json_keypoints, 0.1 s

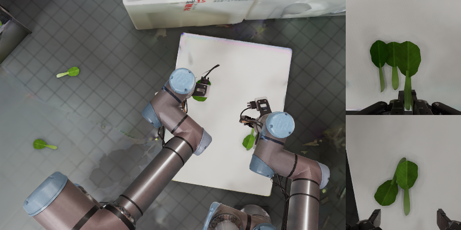R 394 -278 104, -1 0 -100, 34 94 0, 87. L 517 4 108, -1 0 -100, -99 15 1, 13. Camera 381 -3 1340, 4 4 -100, 2 -100 -4
{"right": {"points": [394.5, -277.7, 223.9, 375.4, -327.8, 103.9, 412.3, -227.3, 103.9]}, "left": {"points": [518.0, 3.7, 227.6, 500.6, 6.1, 107.8, 533.2, 1.3, 107.5]}}

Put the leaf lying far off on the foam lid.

{"right": {"points": [395.3, -278.5, 218.2, 383.0, -310.0, 98.2, 406.4, -246.6, 98.2]}, "left": {"points": [517.3, 0.8, 223.1, 506.3, 2.3, 103.2, 526.1, -0.6, 103.0]}}
